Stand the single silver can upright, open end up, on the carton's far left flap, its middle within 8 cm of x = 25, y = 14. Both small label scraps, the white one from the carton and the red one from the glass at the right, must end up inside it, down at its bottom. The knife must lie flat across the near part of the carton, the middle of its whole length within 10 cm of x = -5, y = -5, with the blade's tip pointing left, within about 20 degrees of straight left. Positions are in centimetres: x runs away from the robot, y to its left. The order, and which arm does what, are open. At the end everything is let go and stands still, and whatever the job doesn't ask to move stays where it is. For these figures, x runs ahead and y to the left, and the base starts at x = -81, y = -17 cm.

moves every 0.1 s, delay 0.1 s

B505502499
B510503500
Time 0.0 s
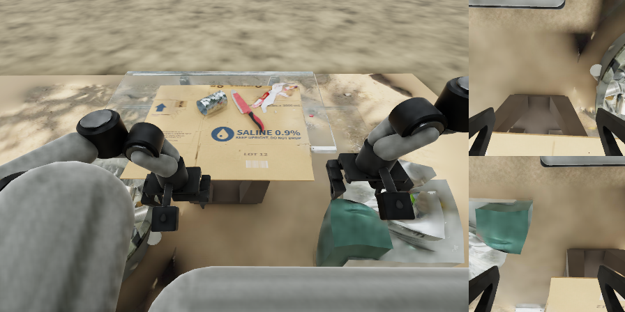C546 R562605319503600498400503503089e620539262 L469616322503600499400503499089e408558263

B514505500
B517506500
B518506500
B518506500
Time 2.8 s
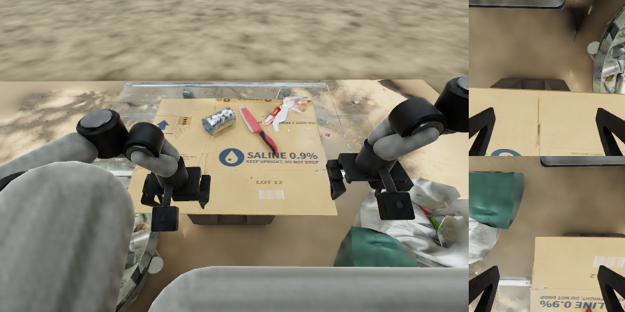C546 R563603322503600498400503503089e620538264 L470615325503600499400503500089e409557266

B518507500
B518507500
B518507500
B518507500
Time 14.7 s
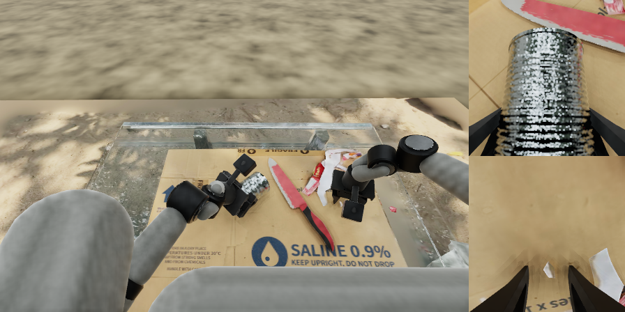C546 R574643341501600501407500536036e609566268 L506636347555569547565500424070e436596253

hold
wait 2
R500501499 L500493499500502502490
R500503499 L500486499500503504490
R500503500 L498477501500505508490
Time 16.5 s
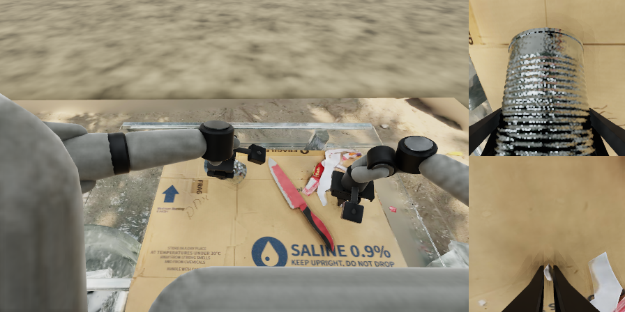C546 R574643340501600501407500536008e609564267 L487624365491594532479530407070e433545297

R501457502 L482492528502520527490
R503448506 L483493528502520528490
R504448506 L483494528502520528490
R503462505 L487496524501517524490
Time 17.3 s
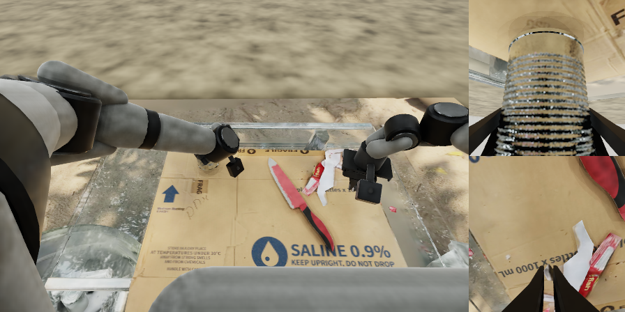C546 R573621339501600499406501534008e615550267 L474624382453573551429503430070e447536304

R503495505 L503516498498502503490
R502496504 L503508500
R501496504 L503505500
R500497503 L502504499
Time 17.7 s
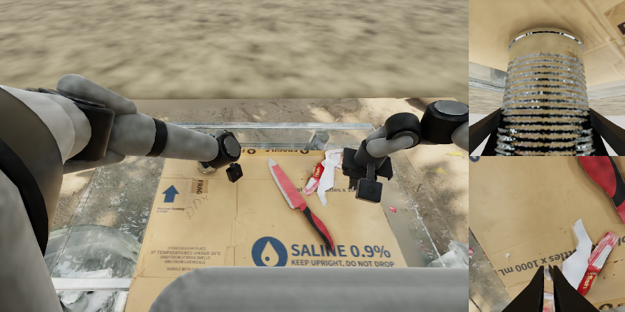C546 R574620340501600500406501535008e615549267 L475629382452572550428501431070e449539305

R501498502 L501503499
L501502499
hold
L501502499
hold
L501502499
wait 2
L501501499
L501502499
L501502498
L500502498
L501501499500500499521
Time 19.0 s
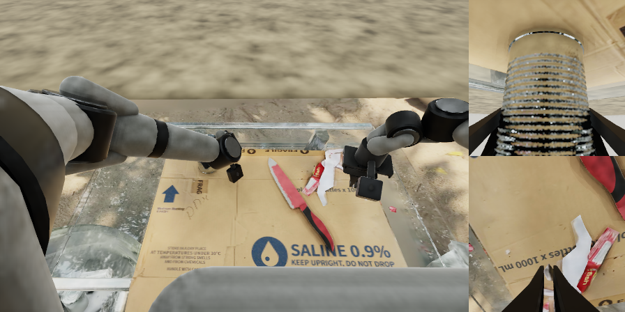C546 R574620341501600501406501535008e615549267 L475629382452572551428501431070e449540305

L500501499500500499521
L499501499500500500519
L499497502
L499495503
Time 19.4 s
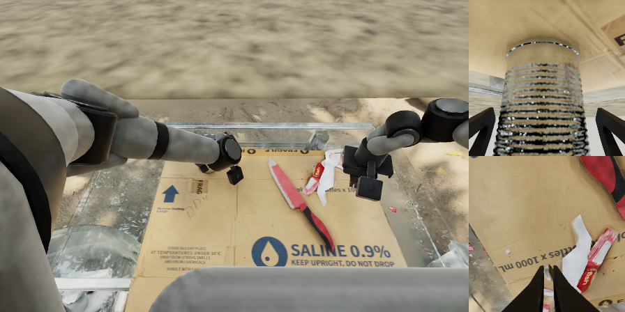C546 R574620341501600501406501535008e615549267 L475630381452573550428500431089e449540305

L499497502
L500497502
L500498501
hold
L503493497
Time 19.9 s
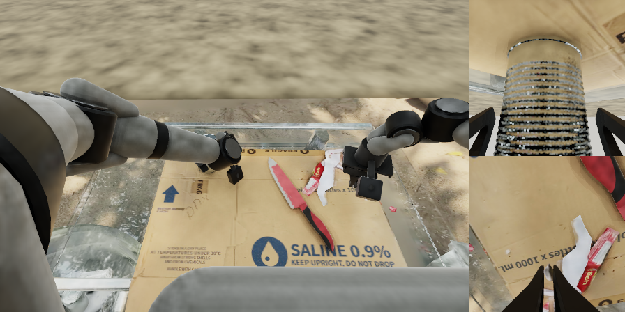C546 R574620341501600501406501535008e615549267 L475630382453572550428501431089e449539305

L506488495
R493499502500502501493 L511472488
R487498505 L513460482
R470495511501505501493 L507460469496499496500
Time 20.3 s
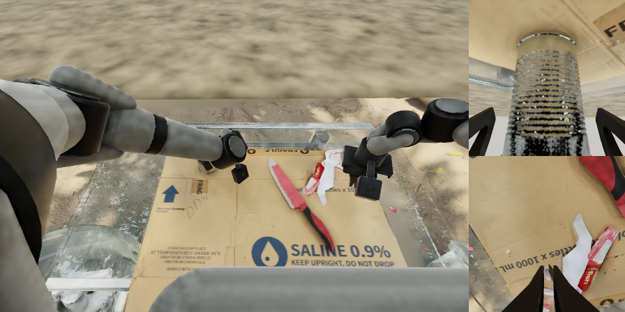C546 R573619341501600501407500537008e614550269 L481621376453573550427500432089e446533303

R454492516502507502493 L497465458492500492500
R441489519502507504493e482513523 L477480448487499489500
R435487521503508504493e478511529 L467490445485500487500
R437484526504509502493 L464495444485500486500e449480448
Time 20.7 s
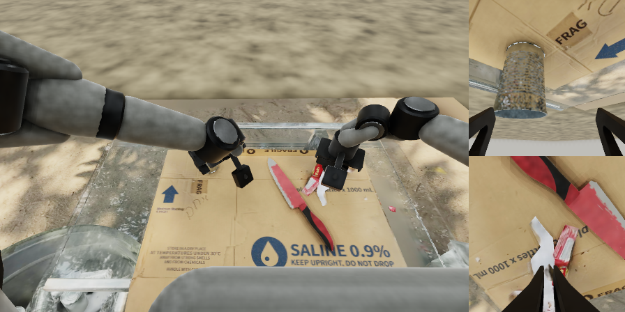C546 R553618348497600502413496549008e608555276 L477612355467587536425499434089e433520292

R439484527504510502493 L467493444485500485500e455482443
R436487522503509503493e466510532 L469494444485500484500
R435489520502509503493e464502533 L468498440483500485500
R437485525504510503493 L471496446485500487500
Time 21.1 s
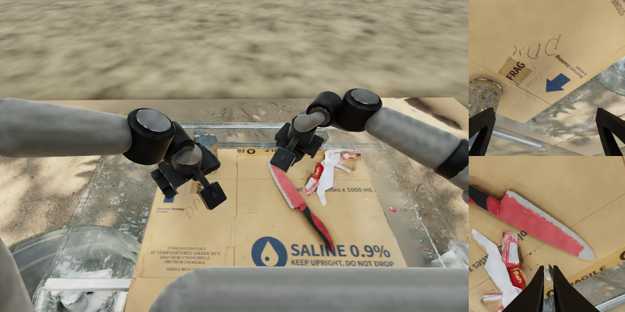C546 R530614357496600506422493562008e595560288 L465610331487598515423499436089e418512272

R435483527504510504493 L473495452487500488500
R434488521502509503493e452497530 L482496467491500491500
R433493518502509503493e449491529 L487498479495499494500
R433491523504508503493 L496498492498500497500
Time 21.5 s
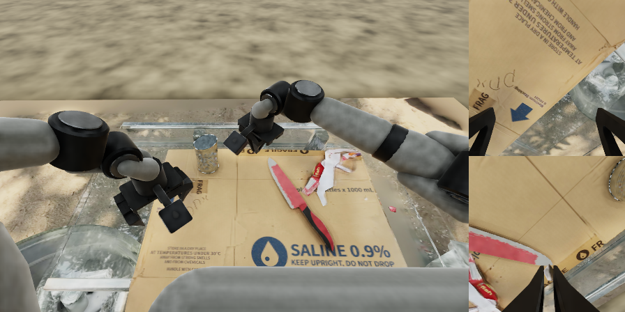C546 R506612367495599510433489573008e577561299 L458609316500600501422500437089e414507257

R432491524504509504493 L498500497
R436495518503508504493
R440498514502507504493e444487511
R456497510502505503493e459483508
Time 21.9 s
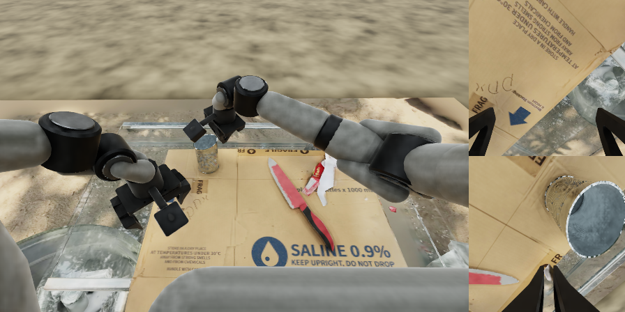C546 R485612377493598516444483581008e557559306 L457609316500600500422500437089e413507256

R470494506501502502493
R483494502
R493498500
R496498500
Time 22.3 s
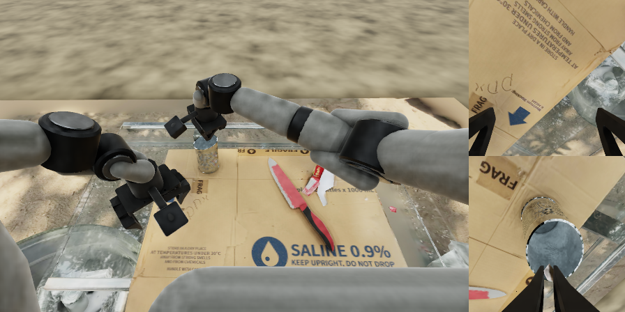C546 R478611379493598517446482582008e548555308 L457609316500600500422500437089e413507256

R497498500
R497498499
R497498499
R498499499
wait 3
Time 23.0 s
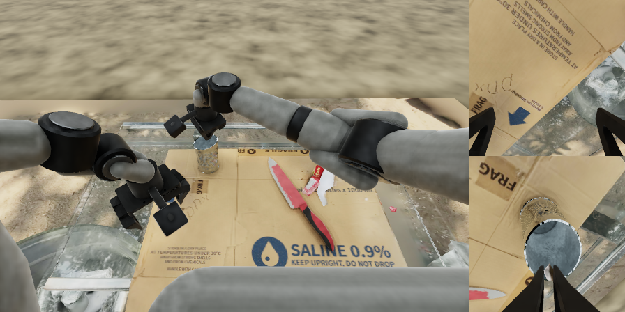C546 R477611379492598517446482582008e547555308 L457609316501600500422500437089e413507256

hold
R497505502
R495509505
R493520507
R494530507
R495532503
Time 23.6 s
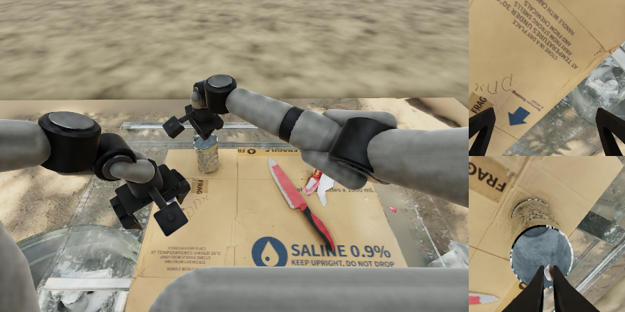C546 R475617383492598518446481582008e542555308 L457609316501600500422500437089e413507256

R496527501
R496518501
R497514500
R498508500500500500514
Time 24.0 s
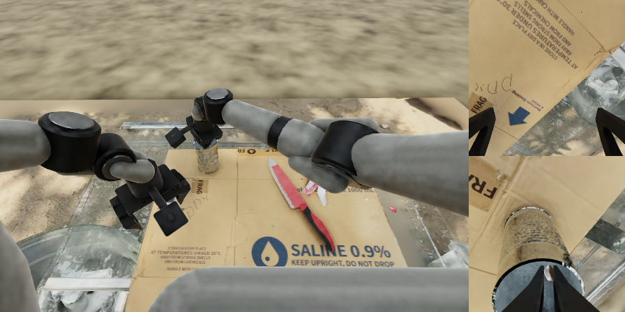C546 R474624384492598517446481582008e537556307 L457609316501600500422500437089e413507256

R500504499500500500505
R500502499
R501503499
R501503499
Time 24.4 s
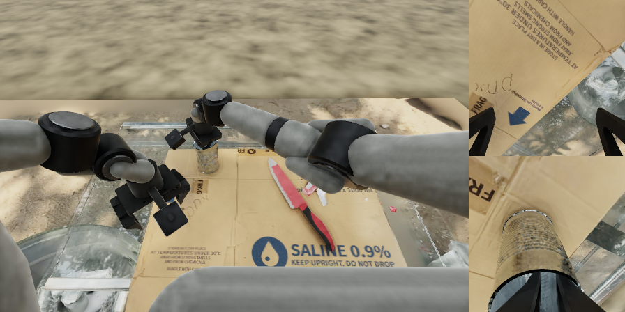C546 R474625383492598517446481582013e536556307 L457609316501600500422500437089e413507256

R502503499
R501502500
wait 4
R501494498
R502487497
R505470495
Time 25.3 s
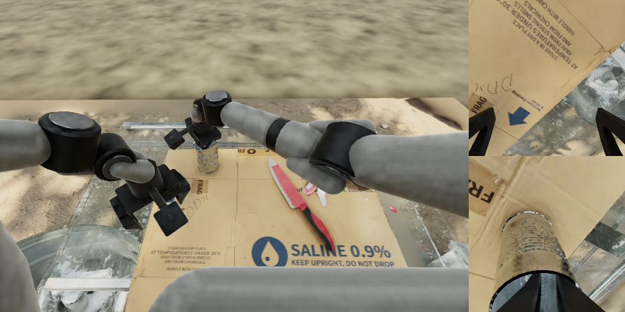C546 R473623382491598518446480582013e539556307 L457609316501600500422500437089e413507256

R509458494
R519462495500502499500
R529476492500504499500
R550496488498507498500
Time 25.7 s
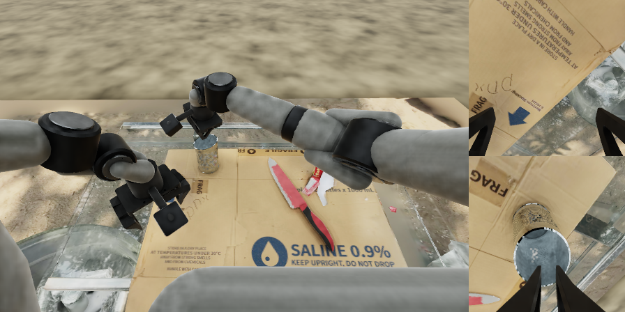C546 R477608379490598519448479582013e551555307 L457609316501600500423500437089e413507256

R563508485496508497500
R570512483496510498507e559495490
R569513480496510498507e558490487
R569509484498509497507
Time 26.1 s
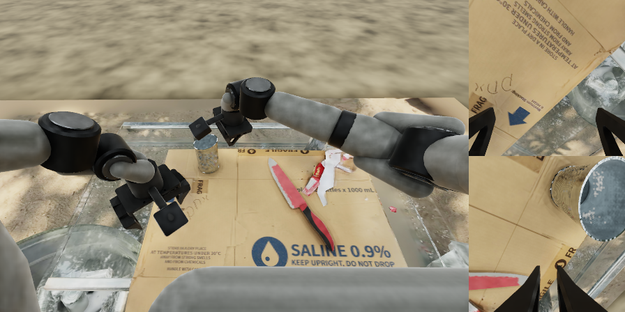C546 R501613370493599513457485589019e571555303 L457609316501600500422500437089e413507256

R567502488499510498500
R566505484498510499505
R566507483497510500500
R567509482497510499505 L507501502
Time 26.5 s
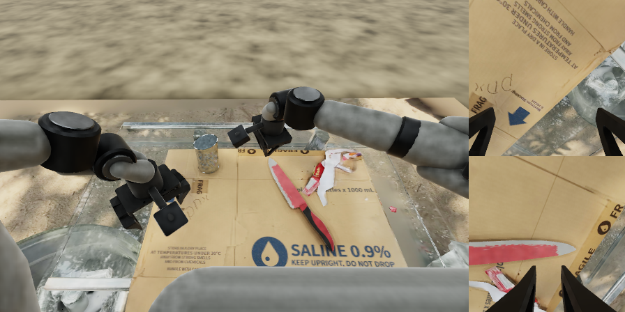C546 R526614364496599512468487594024e590551294 L457609316501600500422500437089e413507257

R567508482497510499500e539484471 L514502503500501500500
R565508481497510499505e536482469 L531506507500503500494
R567507483498510499500 L546509509500505500494
R565506482498509499505 L561511511500507499491
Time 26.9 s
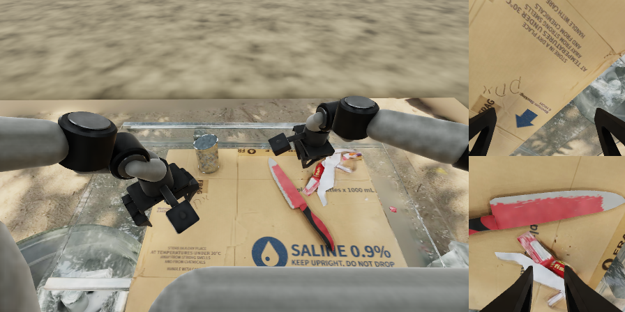C546 R551617356497600510481490598029e604546282 L467611318500600501421500439083e415511265

R565508480497509499500 L565512512500507499494
R564508480497509499505 L567513512499508500491
R564507480497509499500 L566514511499508500494
R563507479497509499505 L565513512499507500491e527540547
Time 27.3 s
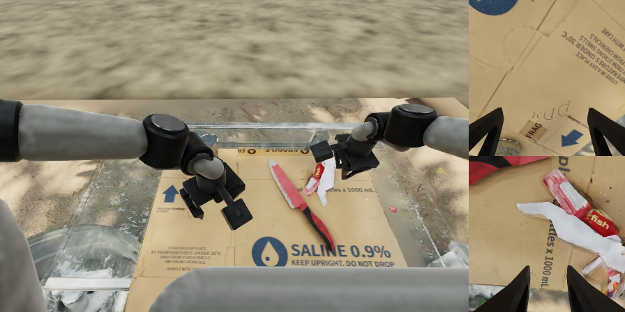C546 R576620348499600506493494600034e613538270 L492615323500600500415501447071e423521284

R564506480497509498500 L565513512500507499494e531542542
R565508481497510498505 L566514512500506499491
R566510481497511499500 L565514510499507500494
R555519483497508499500 L568511512500507499491
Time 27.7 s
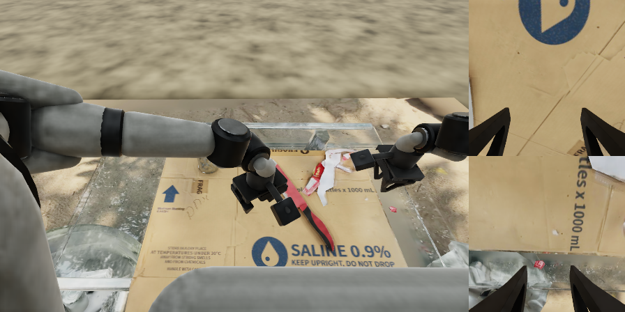C546 R600623340500600502506498600040e616531263 L517621328500600499411500455059e438535299

R545526486498506499500 L568510512501507499494
R523536491499503500500 L562511509500507500493
R508543495 L558509508500507499500e548528513
R497535500 L542505506500505499500e534521507
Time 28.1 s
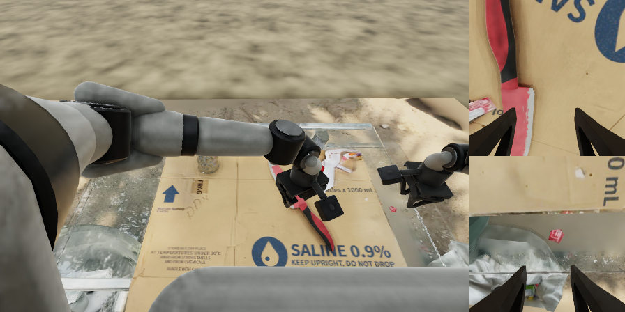C546 R614636336502600500512499599040e617533261 L541625334500600500407501462049e456544307

R494525501 L528504501
R498509504 L512502500
R500501505 L504500502
R500498504
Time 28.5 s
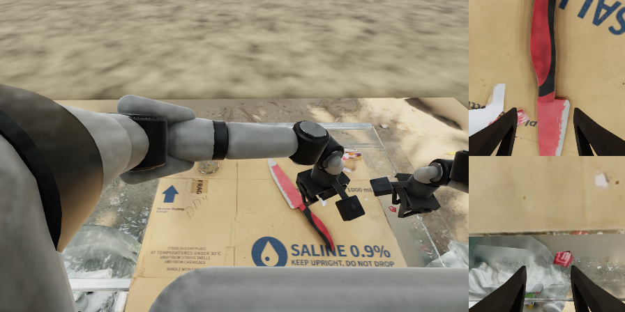C546 R612642335501600500512500599040e616539263 L548626333501600500406501465049e463549309

R499499503
R499499503
R500499503
R500499502
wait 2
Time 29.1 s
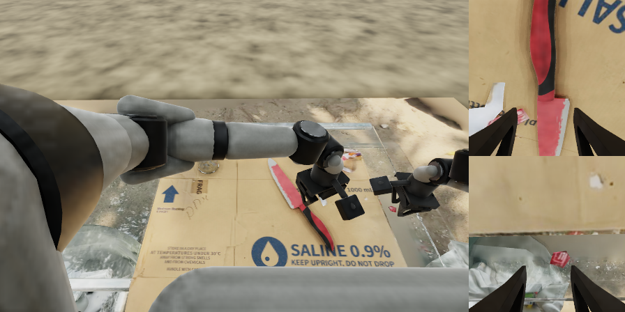C546 R612642336501600500512500599040e616540263 L548626334501600500407501464049e464549308

hold
R501503505 L499508501
R502506510 L498516502500499500500
R500510507 L499529503500498500500
R498514500 L501537502500498499500
R498513495 L502533497
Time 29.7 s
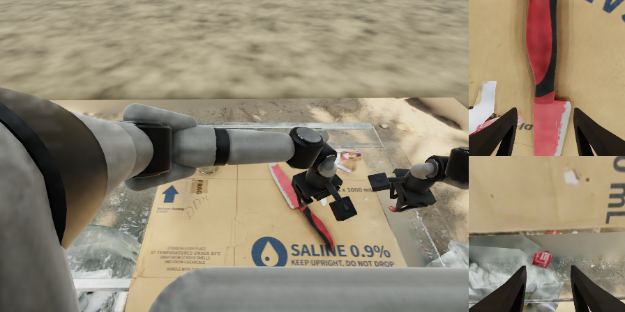C546 R613645340501600502511498599040e616543265 L546636337500600500408500461049e465553308

R499509496 L503523495
R500505498 L505512497
R500505498 L504508497
R500504497 L502505498
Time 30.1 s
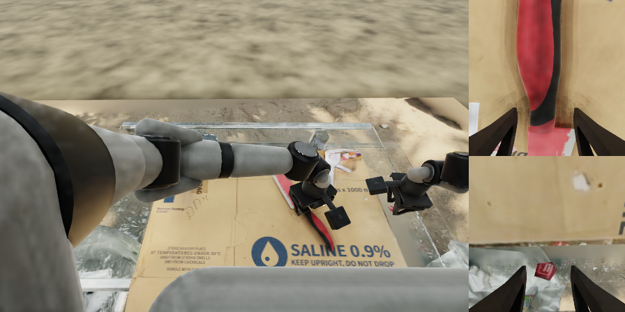C546 R613647340501600501511498599040e615545265 L547642336500600500408500461049e467557307

R500503497 L502502498
R499503497 L503501498500501499460
R499503497 L503501498500501499460
R499503497 L503501498500501499466
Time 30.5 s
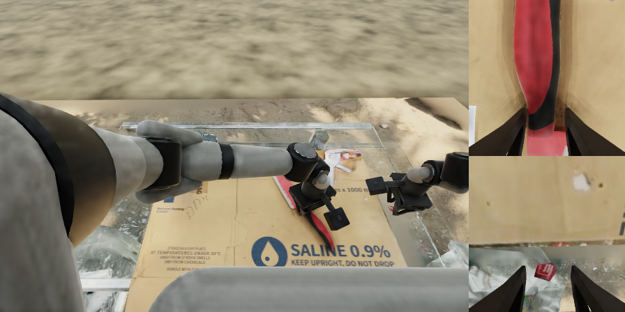C546 R613647340501600501511498599041e615545265 L547643336500600499408500461023e467557307

R500503498 L502501498500501500477
R500503498 L502501498500501500477
R499503497 L502500498500501500477
R499503497
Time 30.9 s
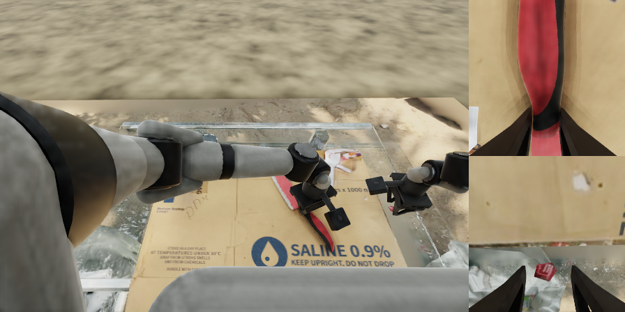C546 R613647340501600501511499599041e615545265 L547643336501600500408500461023e467557307

R500503498
R500502498
R500503497
R500503497
R500502498
R500502498
R500502498
R500503498
R500503498
R500503497
R500503497
R500502498
R500502498 L499493500500499500490
R500502498 L499486500
R500502498499500500460 L498475501500497500490
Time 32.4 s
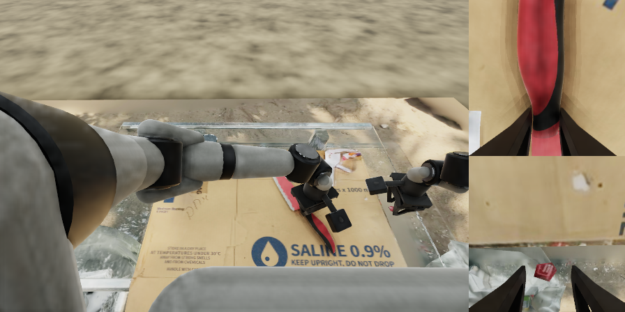C546 R613647340501600501511499599041e615545265 L548641333501600499407501463023e466556307

R500502498499500500460 L494469504501495500490
R499501498500500500474 L490475503501488500490
R500501498500500500483 L488485501501482500490
R499501499500500500483 L480494492500474501490
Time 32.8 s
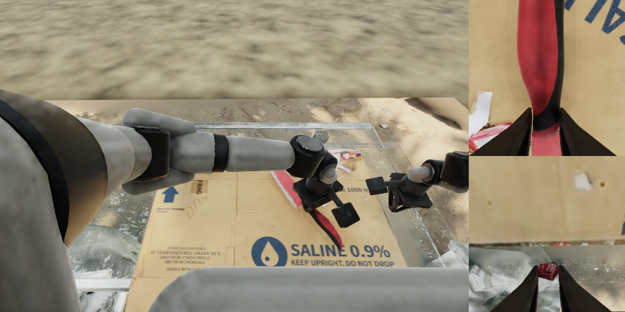C546 R613647339501600500511499599018e615545265 L546632333502600500413502451023e462553307

R499501499500500500483 L473498484500469501490
R499501498 L470501480499466501490
L470502481499465500490
R499494499 L473501482500466499490e485519489
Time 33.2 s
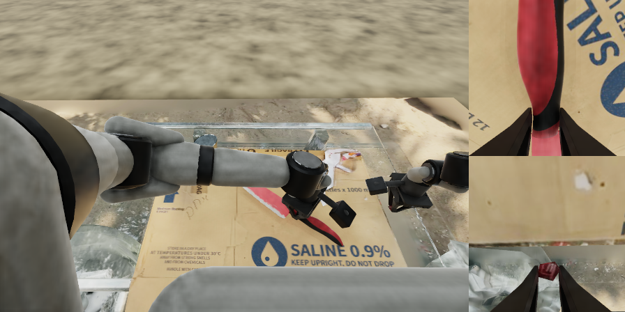C546 R613647339501600500511499599018e615544265 L535632326500600500444500417023e456556304

R500487498 L474501480500466499490
R499467499 L478503484499471500490
R504449502 L484504489500477500490
R508437507 L491511496501486499490
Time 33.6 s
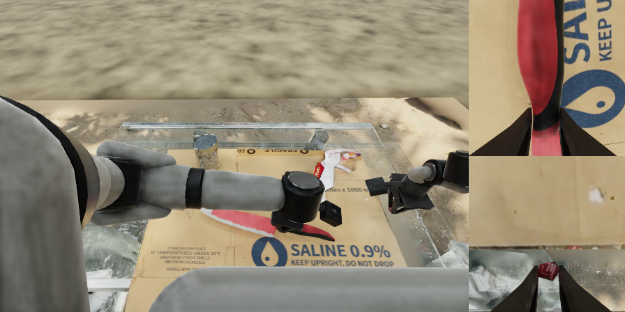C546 R610639337499600499510501599018e616539263 L525633318500600499481499402023e452563301

R508438506 L495519498501493499490
R504455502 L496520502500495500490
R503470501 L498516505500496500490
R502485499 L500509506
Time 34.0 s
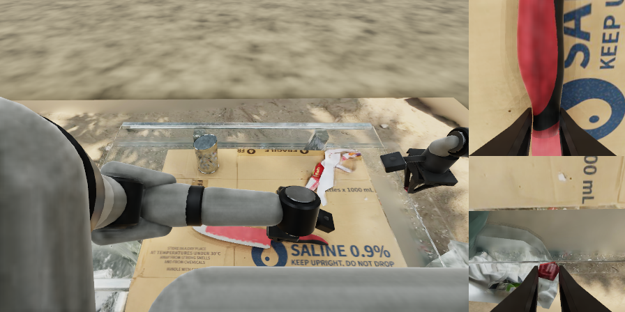C546 R612622340501600502511498599018e617528260 L524641316499600498488498401023e452569297

R501492499 L500505505
R500494499 L501501505
R500494500 L500499506
R500494500 L500499506
